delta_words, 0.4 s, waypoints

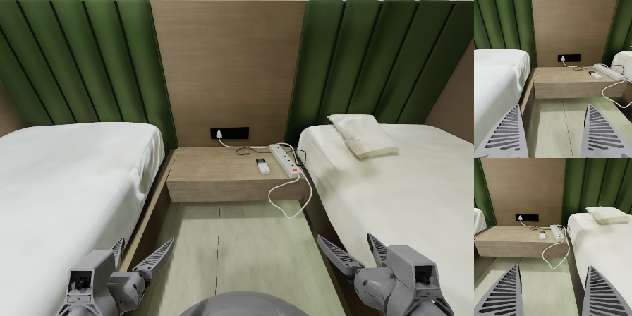R 281 447 299, -1 37 93, 100 -2 2, 119. L -231 455 293, 0 37 93, 100 0 0, 119. Base. Camera 690, 0 55 84, 100 0 0

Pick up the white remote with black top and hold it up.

R right 0 tipaway 0 L tipaway 0 close 1 B521500501
